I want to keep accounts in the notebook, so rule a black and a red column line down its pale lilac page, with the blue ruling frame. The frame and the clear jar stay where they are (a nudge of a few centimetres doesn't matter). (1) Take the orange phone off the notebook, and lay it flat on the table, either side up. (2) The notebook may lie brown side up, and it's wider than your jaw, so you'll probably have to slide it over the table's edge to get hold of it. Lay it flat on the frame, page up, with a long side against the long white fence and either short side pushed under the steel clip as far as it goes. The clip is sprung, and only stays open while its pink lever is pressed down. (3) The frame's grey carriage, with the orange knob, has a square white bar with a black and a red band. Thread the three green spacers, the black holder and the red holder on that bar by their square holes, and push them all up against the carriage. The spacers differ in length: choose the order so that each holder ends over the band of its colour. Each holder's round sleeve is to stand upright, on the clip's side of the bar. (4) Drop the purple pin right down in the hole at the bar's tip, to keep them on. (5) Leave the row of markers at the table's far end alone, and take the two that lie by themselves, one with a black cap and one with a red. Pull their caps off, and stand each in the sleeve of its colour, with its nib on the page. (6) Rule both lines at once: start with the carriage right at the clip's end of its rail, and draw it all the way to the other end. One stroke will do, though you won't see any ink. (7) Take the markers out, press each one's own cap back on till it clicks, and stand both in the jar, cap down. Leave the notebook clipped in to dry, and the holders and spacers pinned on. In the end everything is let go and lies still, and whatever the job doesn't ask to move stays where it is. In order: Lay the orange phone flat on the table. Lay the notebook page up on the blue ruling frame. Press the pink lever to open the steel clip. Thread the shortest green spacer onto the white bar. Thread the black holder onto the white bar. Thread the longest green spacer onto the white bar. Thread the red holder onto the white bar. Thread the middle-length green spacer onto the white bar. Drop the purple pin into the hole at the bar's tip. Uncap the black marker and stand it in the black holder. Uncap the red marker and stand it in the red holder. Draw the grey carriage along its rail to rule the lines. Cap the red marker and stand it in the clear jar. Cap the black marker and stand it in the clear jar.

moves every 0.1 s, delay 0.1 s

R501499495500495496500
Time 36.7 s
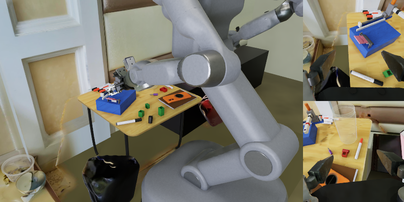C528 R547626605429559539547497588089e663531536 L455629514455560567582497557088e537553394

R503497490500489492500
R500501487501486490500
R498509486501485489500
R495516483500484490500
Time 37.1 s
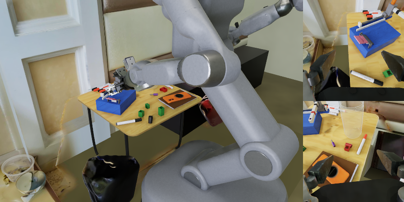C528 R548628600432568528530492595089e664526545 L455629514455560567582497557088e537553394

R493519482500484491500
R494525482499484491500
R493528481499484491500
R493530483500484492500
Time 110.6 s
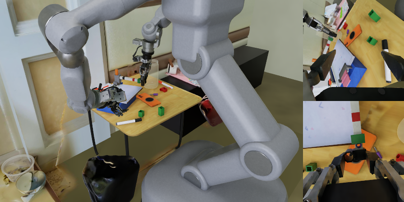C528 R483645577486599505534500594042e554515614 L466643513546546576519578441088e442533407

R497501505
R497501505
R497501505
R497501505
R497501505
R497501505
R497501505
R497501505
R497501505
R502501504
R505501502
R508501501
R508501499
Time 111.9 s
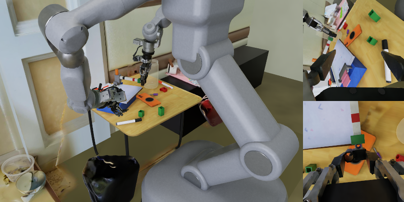C528 R483645577485599506535500594042e555515615 L466643513546546576519578441088e442533407

R507501498
R508501497
R510501497
R510501497
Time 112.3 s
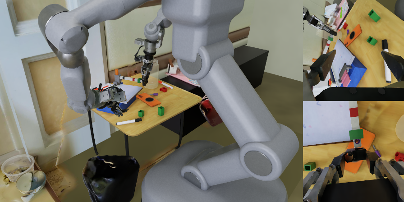C528 R485645577485599506535500594042e556515615 L466643513546546576519578441088e442533407

R507501497
R504501498
R503501499
R503501499
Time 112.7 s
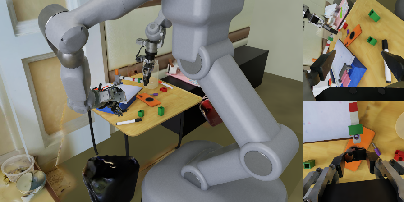C528 R487645576485599506535500594042e557515615 L466643513546546576519578441088e442533407

R502501499
R502501499
R502501500
R502501500
R502501499
R502501499
R502501500
R502501500
R502501499
R502502499
R501502498
R499502499
R497502501
R496501502
R496501501
R498501500
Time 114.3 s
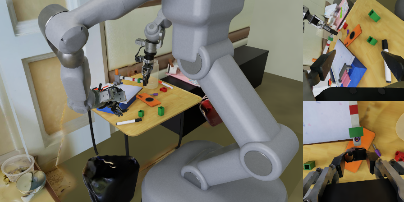C528 R485646577485599506535500594042e556515615 L466643513546546576519578441088e442533407

hold
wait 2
R500501500
R498500500
R497500500
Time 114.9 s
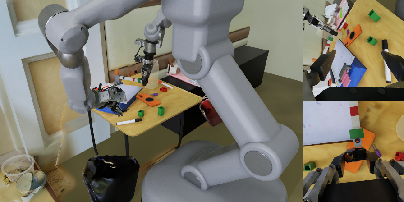C528 R485646577485599506535500594042e556516615 L466643513546546576519578441088e442533407

R497500500
R498500501500500501490
R498500501
R497500502
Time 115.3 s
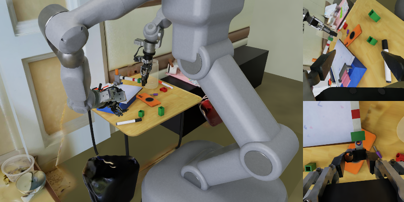C528 R484646577484599506535500594042e555516614 L466643513546546576519578441088e442533407

R496500502
R495500502
R494500503
R494500504
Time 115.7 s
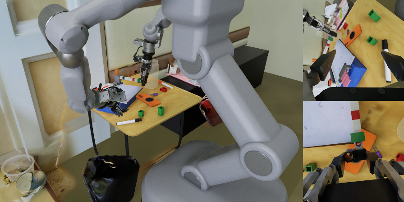C528 R483646576485599505535500594042e555516614 L466643513546546576519578441088e442533407

R495500505
R495500505
R495500506
R495500506
R495500506
R495500506
R495500506
R495500506
R495500506
R495500506
R495500506
R495500506
R500500504
R504500502
R507500501
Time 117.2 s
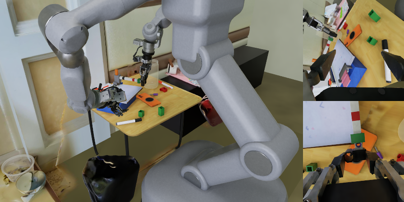C528 R483645577484599505535501594042e555516614 L466643513546546576519578441088e442533407

R507500499
R506500498
R507500497
R509501497
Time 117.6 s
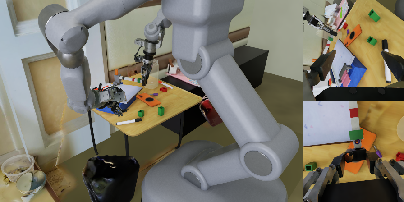C528 R485645576484599506535500594042e556516615 L466643513546546576519578441088e442533407

R509501497
R506500498
R503500499
hold
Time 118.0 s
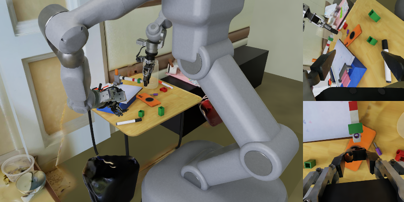C528 R487646575484599506535500594042e557516615 L466643513546546576519578441088e442533407

hold
R499499500501500500490
R496498500
R494499500
R493499502
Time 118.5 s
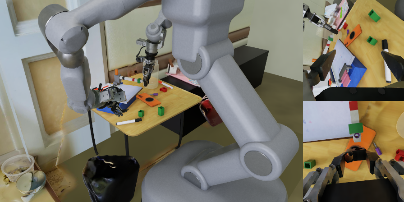C528 R487645575484599506535500594042e557516615 L466643513546546576519578441088e442533407

R494499503
R494499502
R494499502
R494499503
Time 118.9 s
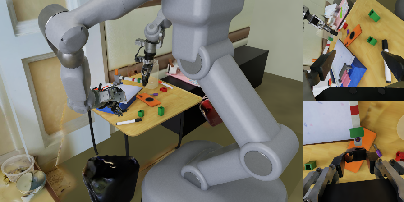C528 R485646576484599506535499594042e555516615 L466643513546546576519578441088e442533407

R495499502
R495499502
R494499502
R494499503
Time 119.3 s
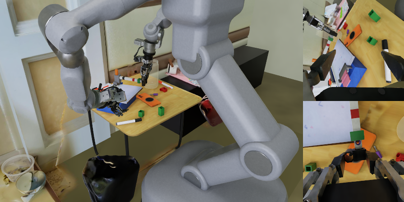C528 R484646576484599506535500594042e555516614 L466643513546546576519578441088e442533407

R494498503
R493498503
R494499502
R496499502
